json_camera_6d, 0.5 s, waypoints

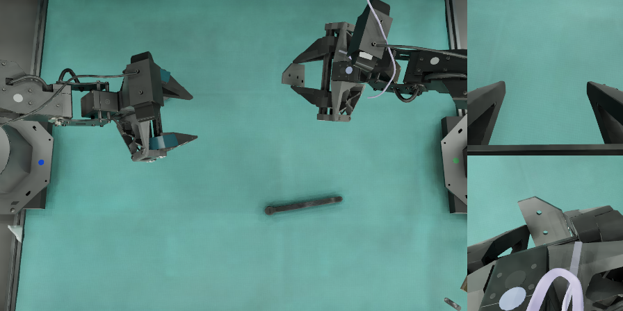R 110 -139 710, -69 -14 71, 7 -99 -12, 37. L -77 -65 691, 76 3 65, 13 97 -19, 65. Camera 805, -2 -20 -98
{"right": {"position": [0.110, -0.139, 0.710], "rotation": [-0.718, 0.031, -0.696, 0.072, -0.990, -0.119], "gripper": 0.037}, "left": {"position": [-0.077, -0.065, 0.691], "rotation": [0.641, -0.233, -0.731, 0.133, 0.972, -0.193], "gripper": 0.065}}

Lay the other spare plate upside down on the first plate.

{"right": {"position": [0.079, -0.062, 0.648], "rotation": [-0.269, -0.067, -0.961, 0.084, -0.995, 0.046], "gripper": 0.000}, "left": {"position": [-0.025, -0.024, 0.649], "rotation": [0.244, -0.184, -0.952, 0.003, 0.982, -0.189], "gripper": 0.065}}
